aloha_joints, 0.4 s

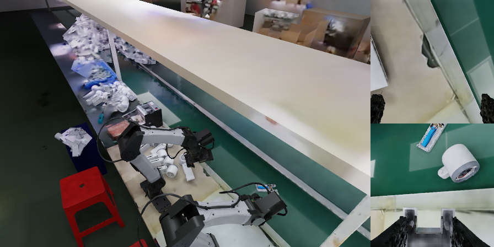R joints -17 61 37 -31 -31 6, 282 -179 132, 62 35 -70, -5 -88 -47, 40. L joints -14 68 47 -47 -6 -74, 260 140 114, 38 2 -93, 81 -49 32, 88. Camera -238 -383 931, 47 63 -61, 80 -60 0
[-0.249, 1.193, 0.826, -0.823, -0.111, -1.293, 0.93, -0.293, 1.066, 0.647, -0.534, -0.536, 0.098, 0.43]

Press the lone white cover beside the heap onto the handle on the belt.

[-0.129, 1.197, 0.799, -0.551, 0.336, -1.152, 0.93, -0.224, 1.196, 0.560, -0.062, -0.746, 0.588, 0.00]
